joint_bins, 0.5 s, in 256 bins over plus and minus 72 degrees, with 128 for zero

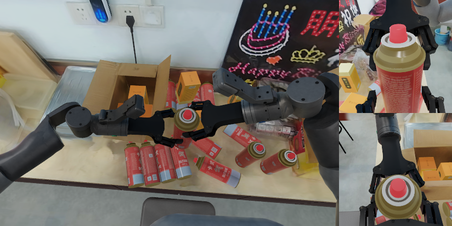R joints 52 37 -32 -114 34 59 64, 342 27 391, -1 87 -50, 100 1 0, 63. L joints -93 77 104 -119 -78 0 -41, 344 51 344, 11 -97 -21, -99 -11 0, 72. Camera 129 60 837, 47 3 -88, 7 -100 0

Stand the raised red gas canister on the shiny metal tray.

128 128 128 128 128 128 128 80 129 125 128 128 128 128 131 79
